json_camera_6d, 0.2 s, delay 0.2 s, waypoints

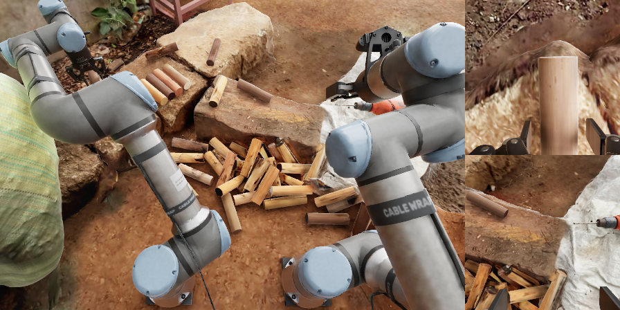R 294 -143 691, 1 1 100, 100 0 -1, 88. L -555 -295 1114, 2 54 84, 89 -39 22, 57. Camera 964, 0 -50 -86
{"right": {"position": [0.294, -0.143, 0.691], "rotation": [0.002, -1.000, 0.010, 1.000, 0.001, -0.008], "gripper": 0.088}, "left": {"position": [-0.555, -0.295, 1.114], "rotation": [-0.446, -0.746, 0.495, 0.895, -0.386, 0.224], "gripper": 0.057}}

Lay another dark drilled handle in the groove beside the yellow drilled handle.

{"right": {"position": [0.294, -0.143, 0.691], "rotation": [0.001, -1.000, 0.010, 1.000, 0.001, -0.008], "gripper": 0.088}, "left": {"position": [-0.555, -0.294, 1.115], "rotation": [-0.448, -0.747, 0.491, 0.894, -0.387, 0.228], "gripper": 0.017}}
